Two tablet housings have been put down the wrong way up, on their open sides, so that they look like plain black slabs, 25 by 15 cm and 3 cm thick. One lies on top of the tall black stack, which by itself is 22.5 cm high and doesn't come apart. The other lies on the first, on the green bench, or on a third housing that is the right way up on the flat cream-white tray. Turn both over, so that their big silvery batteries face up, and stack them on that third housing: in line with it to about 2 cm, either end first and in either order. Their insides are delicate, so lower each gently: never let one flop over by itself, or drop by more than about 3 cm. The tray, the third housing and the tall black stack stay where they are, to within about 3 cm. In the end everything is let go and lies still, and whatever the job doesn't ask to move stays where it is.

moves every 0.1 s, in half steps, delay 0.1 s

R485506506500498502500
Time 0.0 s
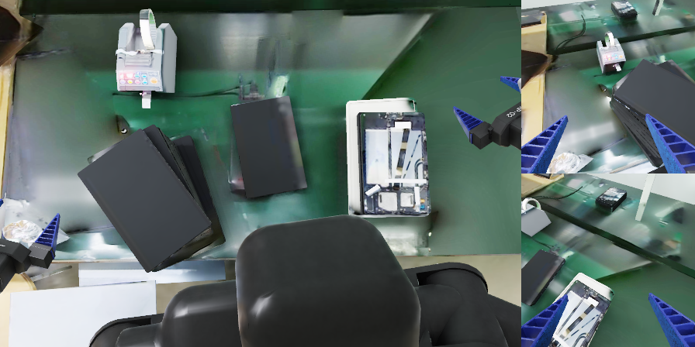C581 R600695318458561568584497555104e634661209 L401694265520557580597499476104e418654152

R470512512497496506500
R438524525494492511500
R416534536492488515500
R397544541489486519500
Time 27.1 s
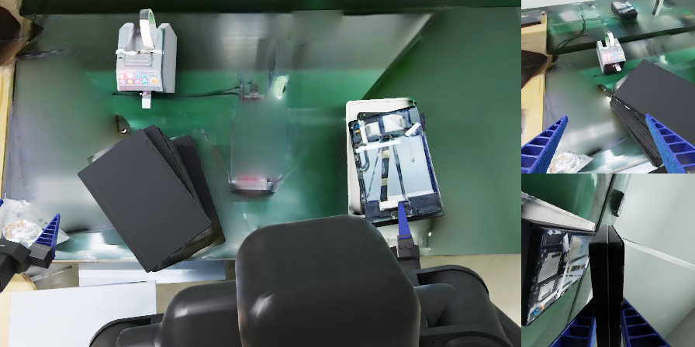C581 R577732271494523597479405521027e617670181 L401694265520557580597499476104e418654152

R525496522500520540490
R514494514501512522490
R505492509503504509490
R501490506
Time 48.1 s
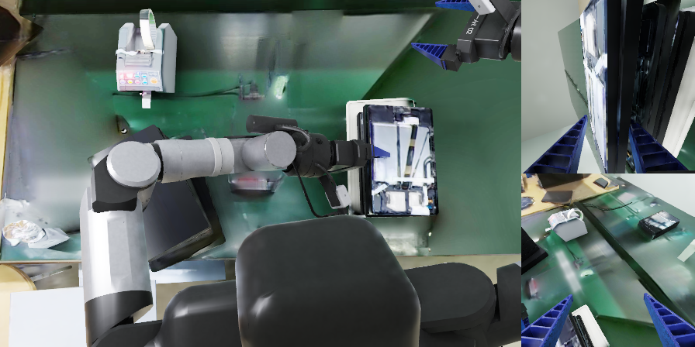C581 R575690349430558542551500586092e628639255 L567739296588547501453588499052e448675273

L469500501
L468498499
L464482500
L461468502
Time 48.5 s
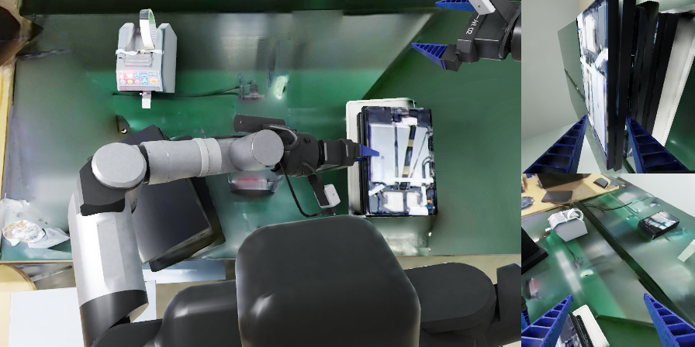C581 R575690349430558542551500586092e628639255 L560738296588547501453588499052e442673272

L456448507
L452434511
L460440512
L468452509
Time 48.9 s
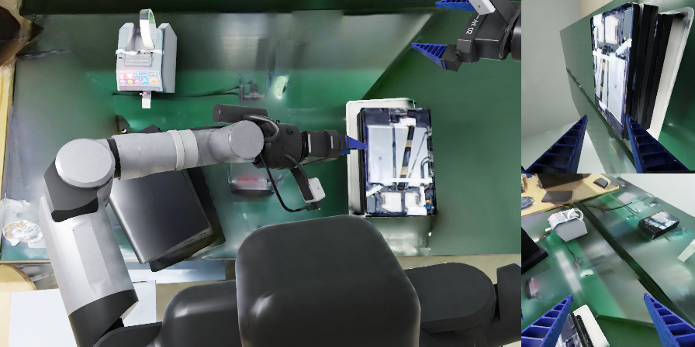C581 R575690349430558542551500586092e628639255 L552725299589546501454589499052e434665272

L481476503
L489490504
L496500499
hold
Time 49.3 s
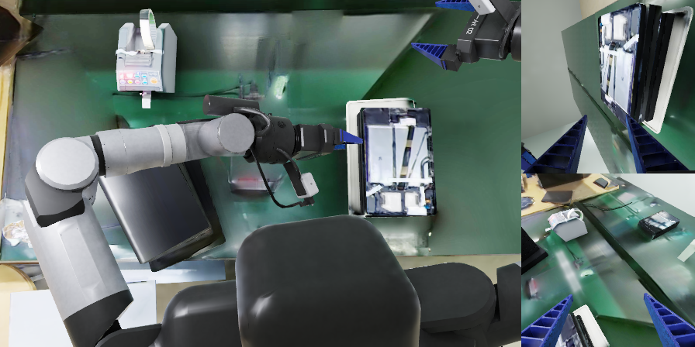C581 R575690349430558542551500586092e628639255 L549722300589546501454589499052e432661272

hold
hold
hold
hold
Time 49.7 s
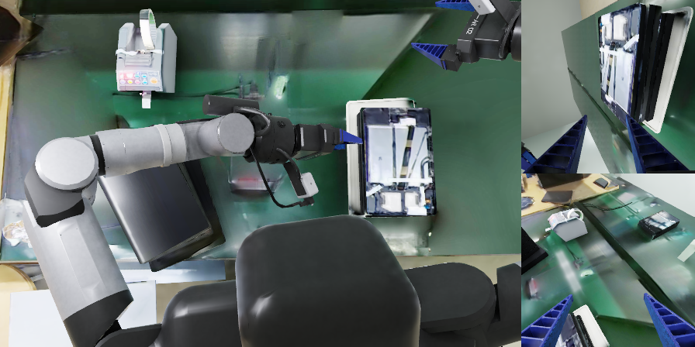C581 R575690349430558542551500586092e628639255 L549722299589546501454589499052e432661272

hold
hold
hold
hold
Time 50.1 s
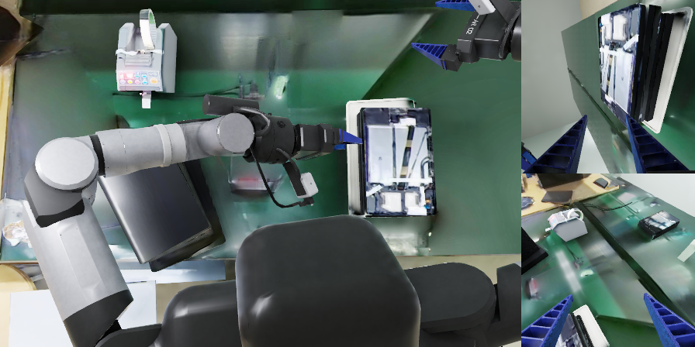C581 R575690349430558542551500586092e628639255 L549722299588547501453588499052e432661272

hold
hold
hold
hold
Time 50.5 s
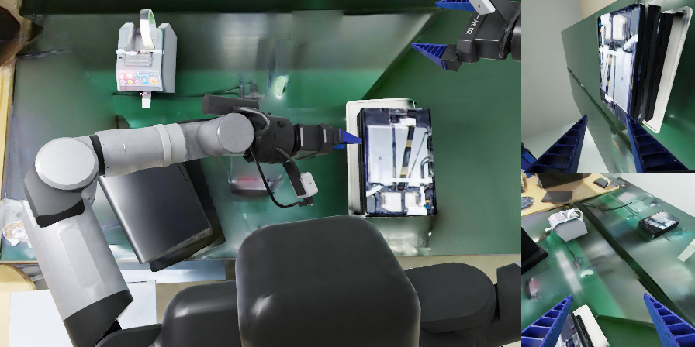C581 R576690349430558542551500586092e628639255 L549722300588547501453588499052e432661272

done
